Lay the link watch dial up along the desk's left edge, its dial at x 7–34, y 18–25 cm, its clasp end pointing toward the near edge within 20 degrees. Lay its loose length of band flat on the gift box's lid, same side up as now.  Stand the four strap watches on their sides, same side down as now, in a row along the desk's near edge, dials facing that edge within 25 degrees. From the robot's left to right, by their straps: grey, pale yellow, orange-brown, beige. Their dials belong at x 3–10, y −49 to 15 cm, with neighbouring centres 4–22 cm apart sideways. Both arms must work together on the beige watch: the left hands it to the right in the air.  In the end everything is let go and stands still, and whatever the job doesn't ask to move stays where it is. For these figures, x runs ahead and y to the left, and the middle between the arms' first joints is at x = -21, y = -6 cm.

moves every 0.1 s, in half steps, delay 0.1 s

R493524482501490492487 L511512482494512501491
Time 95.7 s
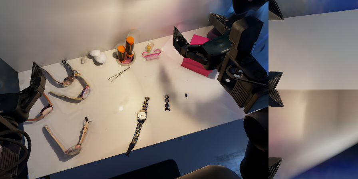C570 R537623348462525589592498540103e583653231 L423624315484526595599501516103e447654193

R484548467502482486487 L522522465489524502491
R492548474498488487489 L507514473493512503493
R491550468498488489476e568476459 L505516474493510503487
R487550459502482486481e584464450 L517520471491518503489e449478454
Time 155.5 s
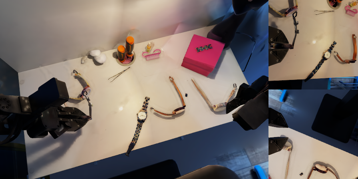C570 R574656287492599494439500579021e643574236 L464656281548587514535495407011e385584209

L531514440500516500490
L518514456498510500490
L507528481
L501542494
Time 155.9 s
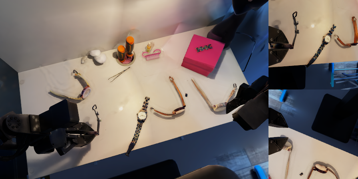C570 R574656287492599494439500579021e643574236 L469658272549586510527496404011e384585206

L501542492
L501534494
L500528498
L500526498
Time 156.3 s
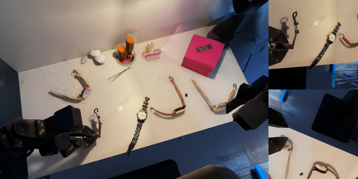C570 R574656287492599494439500579021e643574236 L469665271549586510527495404011e385587206

L500522500
L502516500
L502514500
L500514500
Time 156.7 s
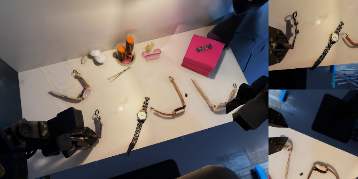C570 R574656287492599494439500579021e643574236 L469669271549586509527495404011e385588206

L500516500
L500516502
L500510500
L500504500
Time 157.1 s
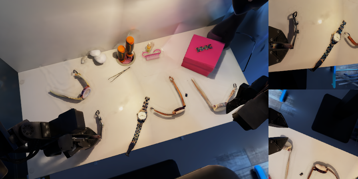C570 R574656287492599494439500579021e643574236 L469671271549586509527495404011e385589206

L500502502500500500517
L500502502500500500517
L500502502500500502514
L500502500500500502506
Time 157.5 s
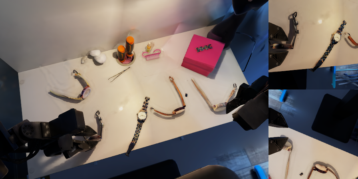C570 R574656287492599494439500579021e643574236 L469672271549586509527495404024e385589207

hold
hold
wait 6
L500472500
L500444500
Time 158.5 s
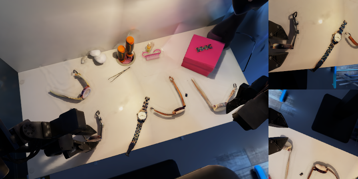C570 R574656287492599494439500579021e643574236 L469671271549587509527494404027e385589207

L504422511
L507418516
L519440522501488504500
L526464525498476510500
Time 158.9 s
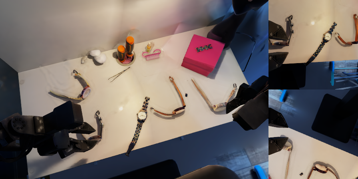C570 R574656287492599494439500579021e643574236 L471658271548587509530493405027e385585210

L538482527496472511507
L545488532494470511507
L549494533492470511509
L549498533492470511506
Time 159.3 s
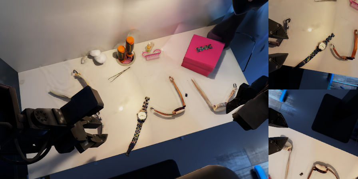C570 R574656287492599494439500579021e643574236 L480654276537592515554492416035e392584230

L550502529492470513508
L546504528492468513505
L548504529492468513505
L550506529492468513500
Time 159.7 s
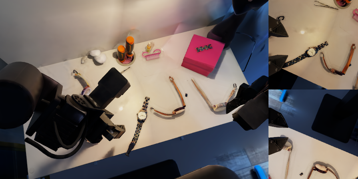C570 R574656287492599494439500579021e643574236 L488655281527595516571492430041e400581244

L552504529492470513500
L552504528492470513500
L552506529492468513500e567500555
L552508526492468513500e570500551
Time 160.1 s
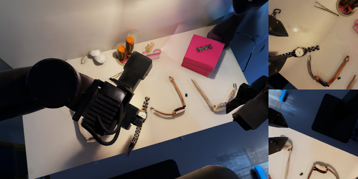C570 R574656287492599494439500579021e643574236 L498655287514598515587495450043e412578256

L546520518492474509505
L532528514495482507505
L519526509495486505500
L510524502497492504500e521496510
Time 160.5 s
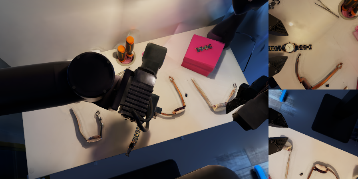C570 R574656287492599494439500579021e643574236 L506659291505599512594499467047e423579264

L502524500e511492506
L500520502
L500518502500498500500
L502516502
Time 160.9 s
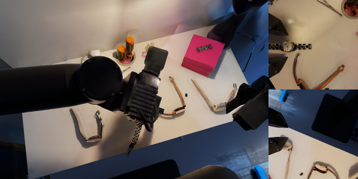C570 R574656287492599494439500579021e643574236 L507663291503599511595501469048e425579265

L502516502498496500500
L502516502
L502516500
L502510500e506496503
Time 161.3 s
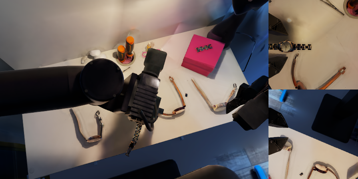C570 R574656287492599494439500579021e643574236 L507666291503599510596500470048e426580265

L502504500e506492503
L499500504
hold
hold
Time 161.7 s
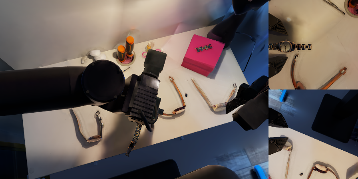C570 R574656287492599494439500579021e643574236 L507667291503599510596500471048e426580265

hold
L500506500
L500510498
L501512496
L503514496
L503514494
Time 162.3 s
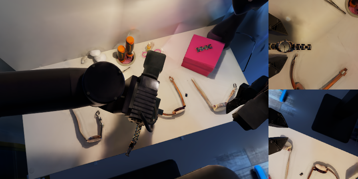C570 R574656287492599494439500579021e643574236 L507669291503599511596500471048e426581265

L501512496
L501514496
L501516496
L501514496
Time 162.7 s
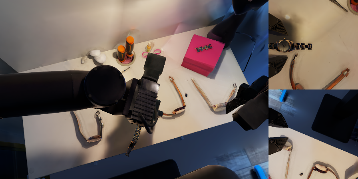C570 R574656287492599494439500579021e643574236 L507672290503599511596500471048e427582265

L500512498
L500514500
L500512500
L500510500
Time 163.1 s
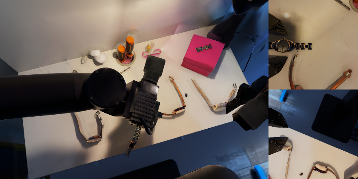C570 R574656287492599494439500579021e643574236 L507674290503599510596500471048e427583266

L502510500
L500510498
L500510498
L500510500
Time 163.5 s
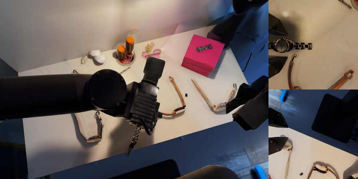C570 R574656287492599494439500579021e643574236 L507675290503599510596500471048e427584266

L500510500
L500500500
hold
L500498500
hold
L500496500
L500494500
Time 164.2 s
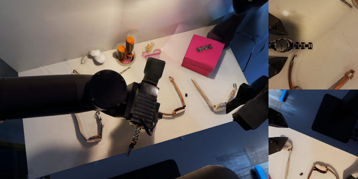C570 R574656287492599494439500579021e643574236 L507676290503599510596500471049e427584266

L500494502500500500471
L500496502500500500472
L500498502500500500479
L500500500500500500488
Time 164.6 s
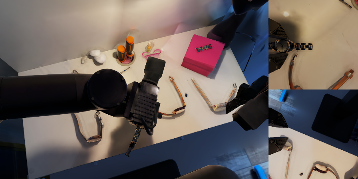C570 R574656287492599494439500579021e643574236 L507675290503599510596500471033e427584266

L500498500500500500488
L500498500500500500488
L500474500
L500450500
L499436506
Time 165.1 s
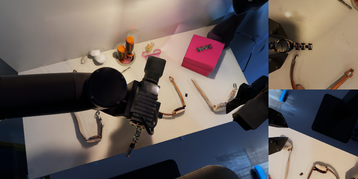C570 R574656287492599494439500579021e643574236 L507672289503600509596500471033e427582266

L499436506
L499462506
L499486506
hold
